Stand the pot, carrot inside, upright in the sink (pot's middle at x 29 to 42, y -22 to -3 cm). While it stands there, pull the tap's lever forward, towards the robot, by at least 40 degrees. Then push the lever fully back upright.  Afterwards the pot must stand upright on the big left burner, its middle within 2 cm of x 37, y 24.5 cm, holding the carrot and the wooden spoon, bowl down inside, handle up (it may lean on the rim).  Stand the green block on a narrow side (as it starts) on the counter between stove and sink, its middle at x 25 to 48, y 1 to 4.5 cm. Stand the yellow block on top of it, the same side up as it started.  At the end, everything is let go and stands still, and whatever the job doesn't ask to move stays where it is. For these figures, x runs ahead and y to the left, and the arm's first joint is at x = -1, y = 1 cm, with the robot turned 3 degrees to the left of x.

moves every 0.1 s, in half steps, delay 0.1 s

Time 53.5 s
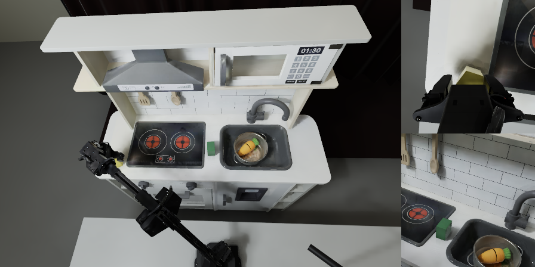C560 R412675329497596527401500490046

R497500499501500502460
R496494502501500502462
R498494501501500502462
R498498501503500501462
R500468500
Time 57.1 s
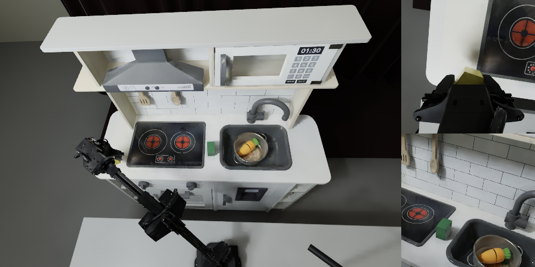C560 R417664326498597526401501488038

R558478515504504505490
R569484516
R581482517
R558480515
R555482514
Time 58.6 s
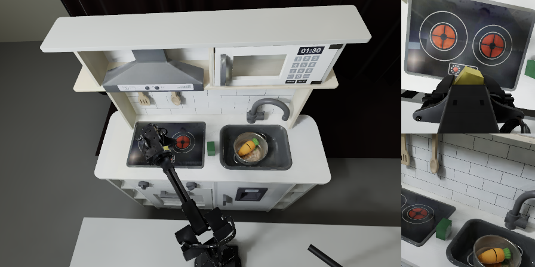C560 R460660332498596527401502487038

R559492512
R556492511
R565496511
R580498515
R559496512
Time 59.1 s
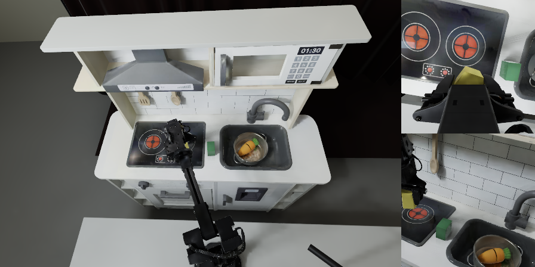C560 R475659334498596527401502487038

R555502509
R560508510
R565510511
R555506509
R534502506
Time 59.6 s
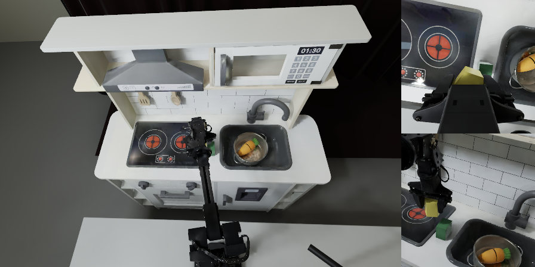C560 R489662336498596527401502488038

R521512503
R515518504
R512518503
R513512505
R511512504
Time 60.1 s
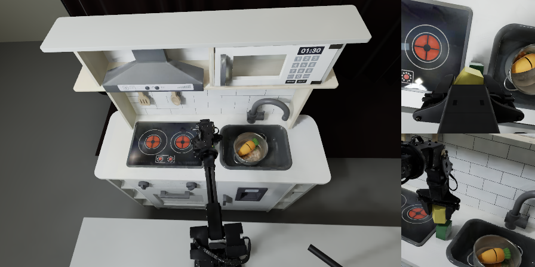C560 R493665337498596528401502488038

R511512504
R511514504
R511514504
R508510503
R505504502
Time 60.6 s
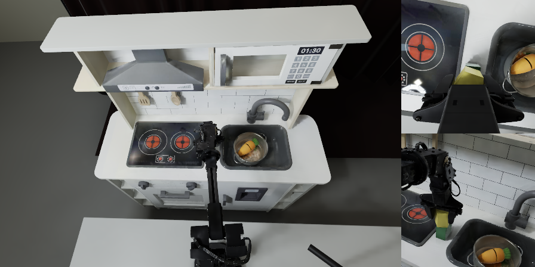C560 R494667337498596529401502489038

R504502503
R504502503
R505502502
R504500503
R504500503
R504500503
R505500502
R505500502
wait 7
R500500500498500501514
R500500500500500500512
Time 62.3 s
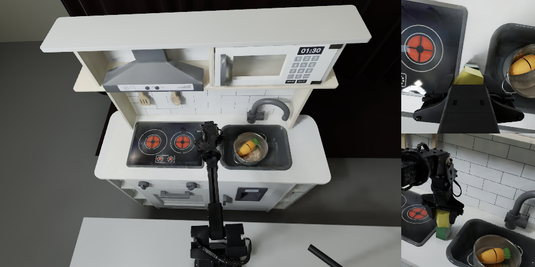C560 R495667337498596530401501489038

R500500500500500500511
hold
hold
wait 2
R498474501
R497446499
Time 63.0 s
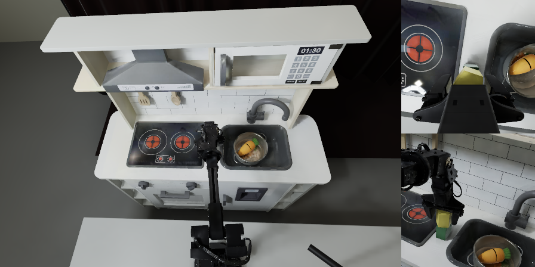C560 R495667337498596529401501489049

R515424499504508500500
R533416500508516503500
R557446500511522504492
R573478496512528503492
R566494495510524502494
